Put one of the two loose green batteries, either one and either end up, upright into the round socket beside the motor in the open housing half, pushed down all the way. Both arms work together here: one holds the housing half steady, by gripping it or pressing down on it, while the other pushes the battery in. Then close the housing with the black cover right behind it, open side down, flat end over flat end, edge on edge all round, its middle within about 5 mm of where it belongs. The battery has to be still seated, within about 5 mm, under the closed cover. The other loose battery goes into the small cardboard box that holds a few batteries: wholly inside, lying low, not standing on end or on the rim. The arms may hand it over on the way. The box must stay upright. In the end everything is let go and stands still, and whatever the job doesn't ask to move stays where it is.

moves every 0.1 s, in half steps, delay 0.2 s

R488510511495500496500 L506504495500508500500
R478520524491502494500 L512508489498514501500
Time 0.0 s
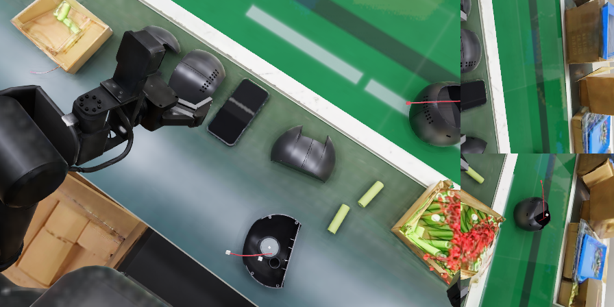C577 R596652241528556578595498468107e527646147 L483654317556557560573500431107e402648233

R457528536492504496480 L516512481497520502495
R449532542495506496480 L522512476497524502495e453482541
R444534546496506498484 L522514476498524504500e450478547
R445538543497510502481e473508520 L516516478499524506487
R445538543499512506484e466508522 L523514471496526505488
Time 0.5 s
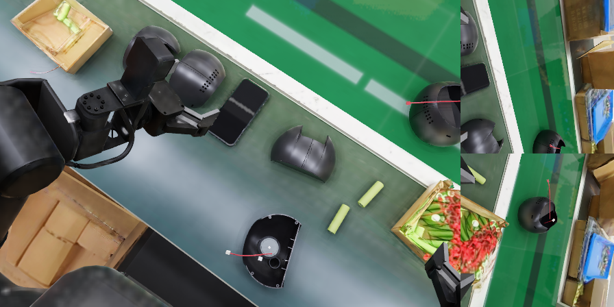C577 R588659249536560572592491462087e524648150 L488656312565559548559500419102e396646239

R448538540499512506489 L525514467496524505491
R448542540498514507483 L527512466499524506486
R448544540497516510485 L529514462498526507488e480482551
R446544542498516511490 L529512462498524507491e484482556
R451546541495516514486e494506532 L530512463499524506486
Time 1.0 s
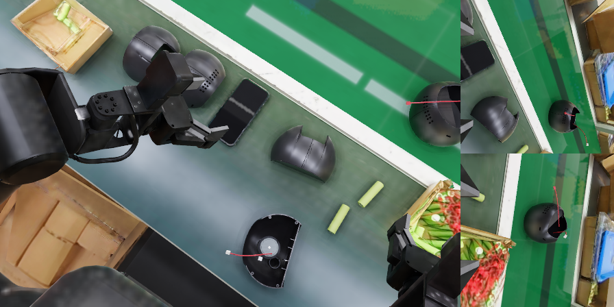C577 R577668257542562566587493451064e516650156 L494659304571562532541500409084e390642249

R457550539491518514487 L533514454498528507488
R472540530491516511491 L529512459498524507492
R476540525488514514500 L531512455499524508485
R482542523485516516500 L536516444498528511486
R491530519488512511500 L530512456497524510491e524490560
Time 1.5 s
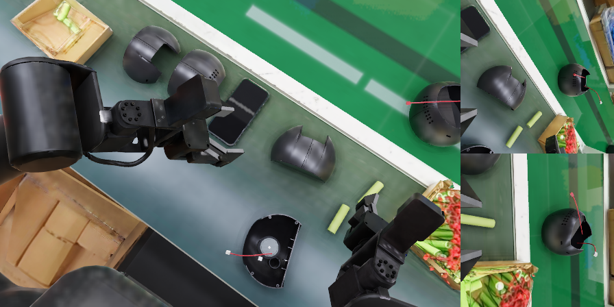C577 R565680267543573553578500437046e514652166 L502662292572568513518500402063e391639263

R499520513490508507500 L529514459497522510485e530490562
R496518508491508509500 L531518455499526513487
R500514507495506506500 L530514456500522510491
R501506504 L531516455500522510485
Re529500492 L532522449498524514487e564498547
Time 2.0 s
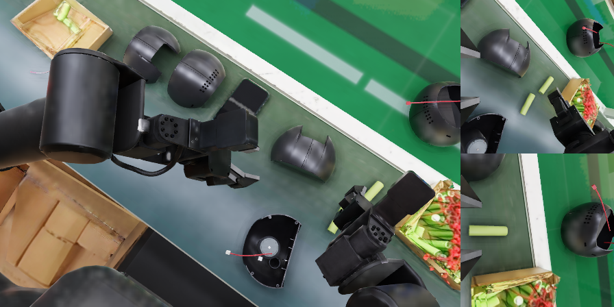C577 R564686270541581543572500431046e520653173 L510666280567575496497498400042e401639277

Re537500486 L529516459498520511492e557494545
R505504496 L523516471500516510500
L520520470498516511500
L519518471498514511500
Re538496485 L516514481500510510500
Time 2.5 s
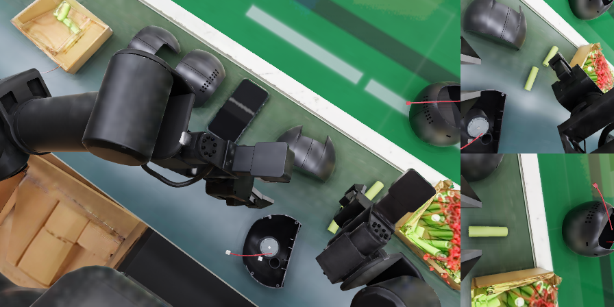C577 R564686270541581542572500430046e524653172 L515671270558580485481495402030e412639284

Re550496481 L513510483499510506500e528482532
R505504496 L509506491500506503500e512478531
L503508498501504504500
Re538494487 L505508496501504504500
Re548492485 L505508494501504504500
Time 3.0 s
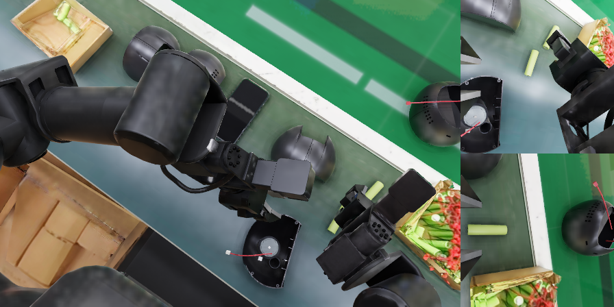C577 R564686270541581542572500430046e530652170 L519674265551584480473493404030e420636290

R506502495 L506508491499504506500e518480524
R500502497 L506508491499504506500e515474531
L506508501501504504500
Re530494490 L503506500
Re527494493
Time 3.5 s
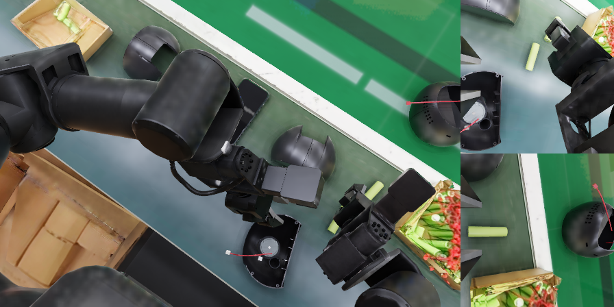C577 R564686270541581543572500431046e533652168 L520675263547585477470491405030e424633294

hold
hold
hold
R505510504500500500481
R511522509500502500481
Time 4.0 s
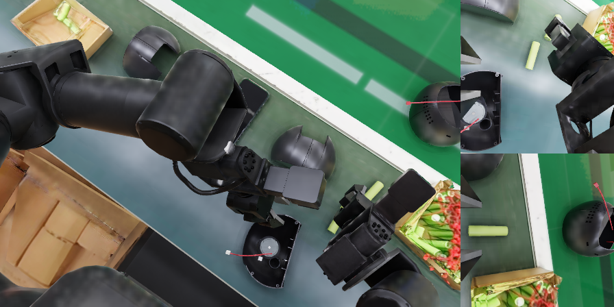C577 R564686270541581543572500430046e537651167 L520676263546585477470491405030e424633295

R513540511500502500488
R510548510e523494498
R508546504e528494497
R506536501
R500530500
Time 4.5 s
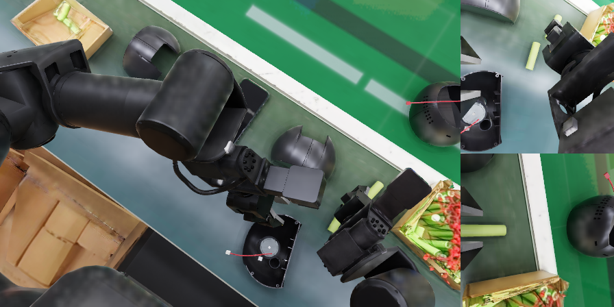C577 R566695272541581542571500430029e539651167 L520676263546585477470491405030e424633295

R498526501
R499522498
R499516498
R499514498e516496498
R499514498e518494497
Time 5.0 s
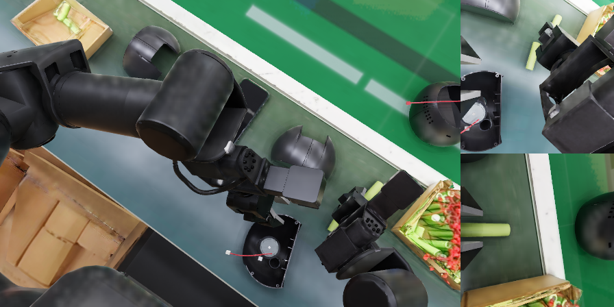C577 R567701272542581542571500430029e541650167 L520676263546585477470491405030e424633295

R502512499
R500512500
R500510500
R502504499498500501472
R502502499500500500472
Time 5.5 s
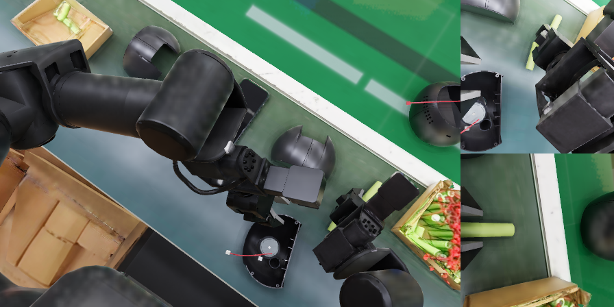C577 R566704272541581542571500430029e542650166 L520676263546585477470491405030e424633295

R503500500500500500484
R500500500500500500485
R500500500500500500485
R502500499500500500485
hold
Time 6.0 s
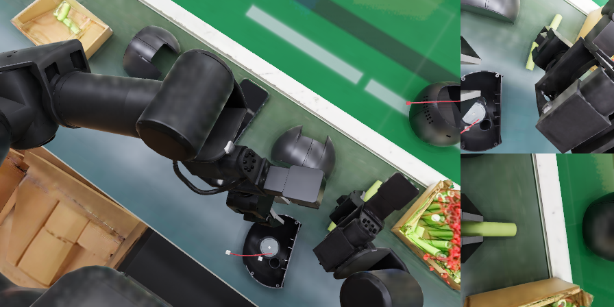C577 R567704272541581542571500430017e542650166 L520676263546585477470491405030e424632295

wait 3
R494482495502504506490
R489466488505506514490
R483448483509508519490
R478440476509510523490 Le499478523
R479446481508510521490 Le498470528
R478448476505510521490 L501510504
R470444472506512525490 L506518498
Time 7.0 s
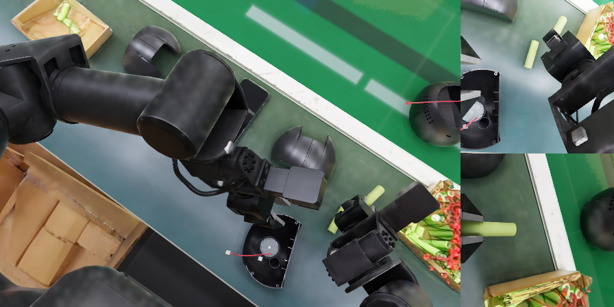C577 R563694268531584544566514426017e540650162 L520676263547585477470491405030e424631296

R476454478505510521490e497496480 L505518494
R472460476502510523490e505494479 L510532493e507482517
R466456468499510526490 L518548494e511484515
R475464476501508519490 L508542501
R470468475498510521490 L508534497
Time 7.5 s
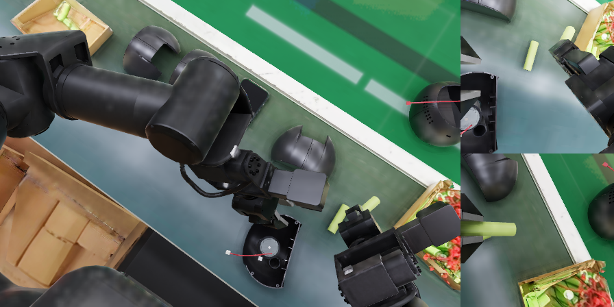C577 R555682261516589543553529421017e538649158 L523682263547585477469491405030e425629298

R455464466495512531490e514490475 L515534494
R469472481500508520490e533484471 L508526494
R470482475493506518490 L504520492
R451476467491508529490 L508522494
R446476463487508529490e594450469 L507520492
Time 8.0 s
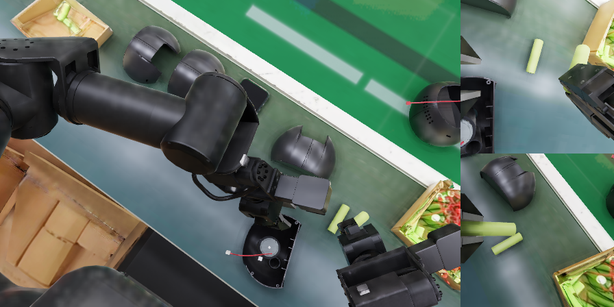C577 R546673254499592540537537415017e542645152 L526690263546586477469492405030e427630297

R445482466485508531490e583452482 L504516495
R446488470484508529490 L502508496500498500470
R446492473483510527490 L500504497500498500470
R444498477480508527490e548476515 L499500498500500500482
R446504480479506525490e544482523 L498502501500500500495
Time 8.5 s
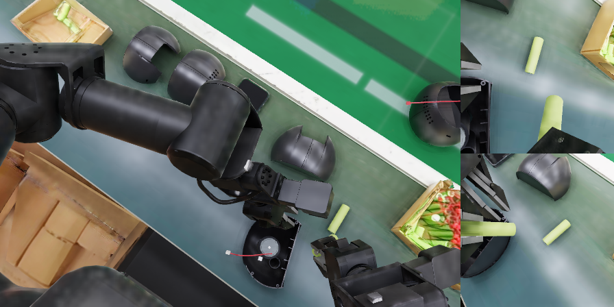C577 R532669246476593527517532407017e559637148 L527693262546586477469492405006e428631297

R451510487478506524490 L498502501500498500495
R454512491479506523490 L498502501500498500495
R472510496486504515490e523494525
R478508501488504511490e519496526
R481512501486504508490
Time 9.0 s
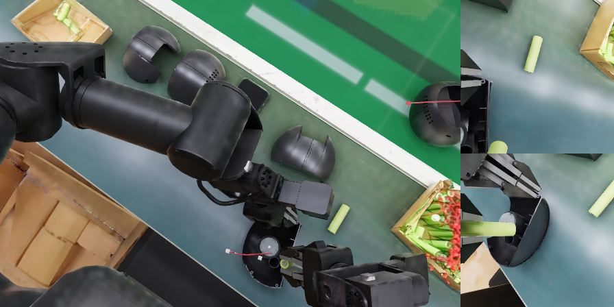C577 R520672242457590512506516402017e566635154 L527693261547586477469492405006e428631297

R478512501487502509490
R480508503490502510490e514496522
R487506502492502506490e523490521
R497504502
R494504502497502502490
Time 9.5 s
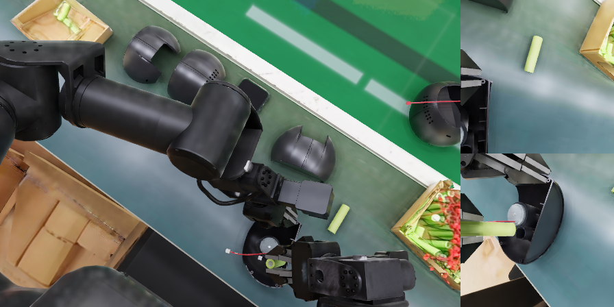C577 R516674241451587504503506400017e568635159 L527693261547585477470492405006e428630297

R491506501494502505490e519488516
R487506502495502506490e525486521
R495508504495502504490
R496506501
Re513492511
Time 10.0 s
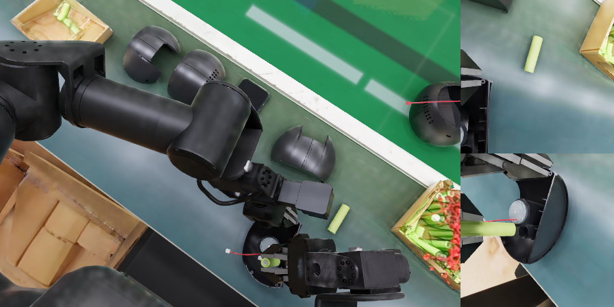C577 R514675241448586501501502400017e572632162 L527693261547585477470492405006e428630297

Re513490511
hold
hold
hold
hold
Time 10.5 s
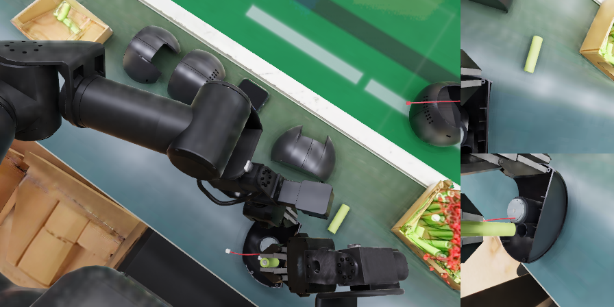C577 R514676242448585500501501400017e574631164 L527693261547585477470492405006e428630297

hold
R500504500
R500508500
R502512499e515484504
R503516498e520482503
R509514499
R503512498
R502512499
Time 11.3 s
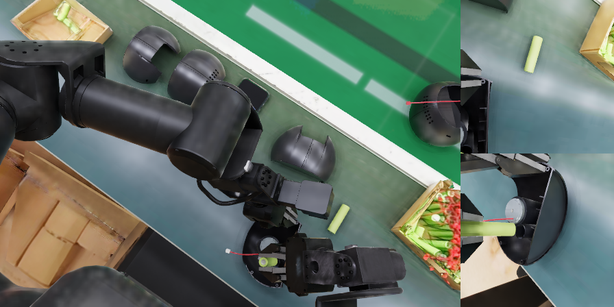C577 R514678241447585501501501400017e576629164 L527693261547585477470492405006e428630297

R504512499
R502508499500500503490e508492501
R499506498e510492503
R499506498
R497506500498502501490
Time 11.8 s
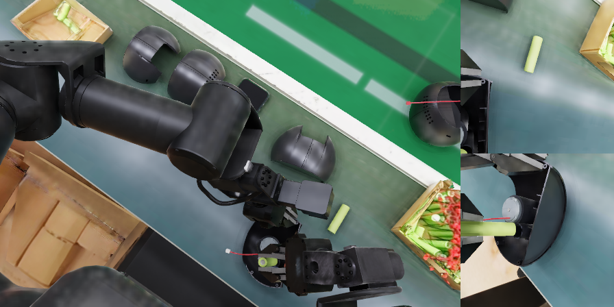C577 R513679241446584501501501400017e577629164 L527693261547585477470492405006e428630297

R502506499497502510490
R504506499499500518490
R514506499499502516490
R517506500499502513490
R514506499499502516490e485510479
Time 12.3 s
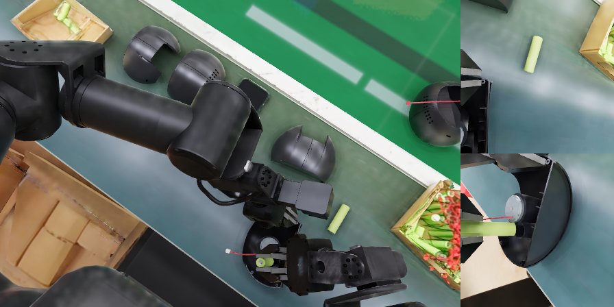C577 R513679241439579500501501400017e577628163 L527693261547585477470492405006e428630297

R514506499499502516490e477516479
R514508499499502518490
R517510500497502520490
R514510499497502512490
R513512501499504508490e475520489
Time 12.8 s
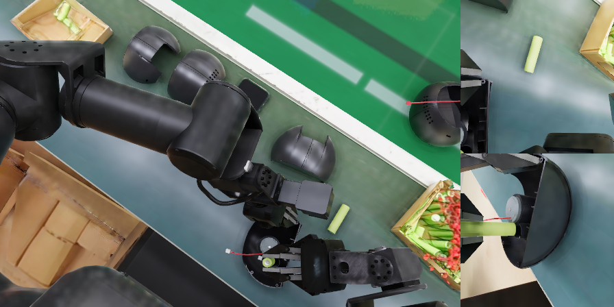C577 R515679241427568500502502400017e574629158 L527693261547585477470492405006e428630297

R514512499497504510490e466526488
R517514500497504510490
R517516500497502510490
R514516499496502505490
R512514499
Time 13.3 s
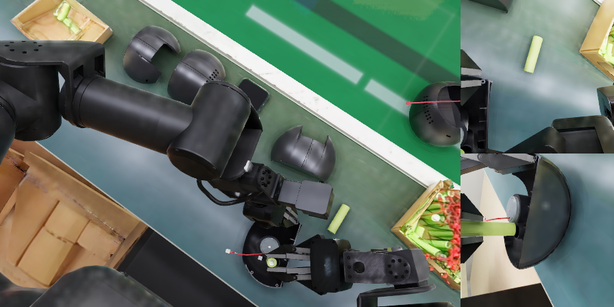C577 R517679241419559500502503400017e569634157 L527693261547585477470492405006e428630297

R510514500496504498490
R510514500
R510514500
R510514500
R509514499
R509514499
R510514500
R510514500
R509514499
R510514500
R510514500
R509508499
R510502500
R506492498497504490490
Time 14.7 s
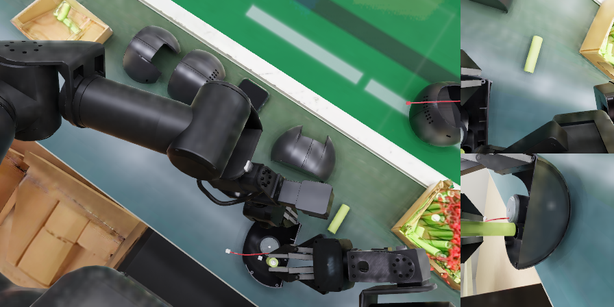C577 R517679241418557500502502400017e567635157 L527693261547585477470492405006e428630297

R502484499498502484490
R492484499500500476490
R486492501502498472490
R484492499503498480490
R489496498500498483490
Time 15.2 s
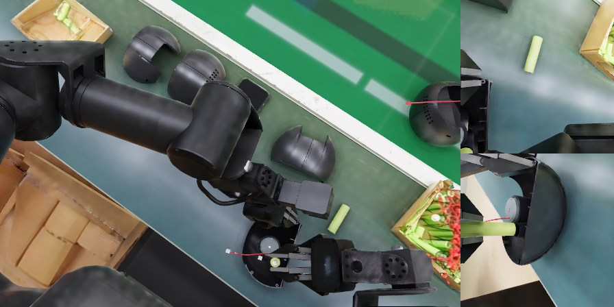C577 R517678242428569501499500400017e568634156 L527693261547585477470492405006e428630297

R492498499499498478490e523488518
R487494499499498478490e529484526
R494496499502498486490
R493496500502498489490
R494498499499500486490
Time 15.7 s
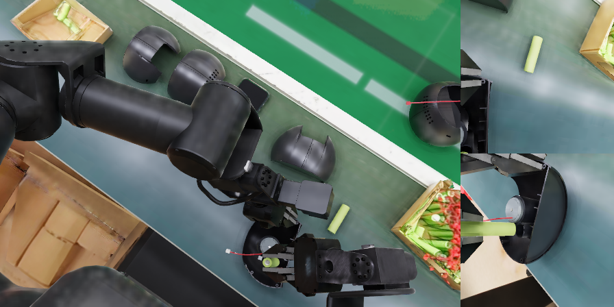C577 R515677241441581500500500400017e571633160 L527693261547585477470492405006e428630297

R490494500500498493490e520488520
R494496499e521484515
R506500501
hold
hold
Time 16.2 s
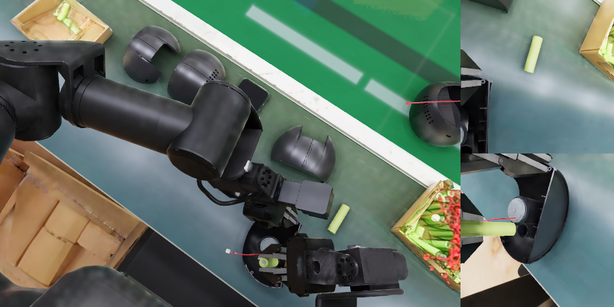C577 R514676241447585500501501400017e574631163 L527693261547585477470492405006e428630297

hold
R500504500
R502508499
R502510499500500497490e516486508
R503512498e521482512
R504510499
R503510500
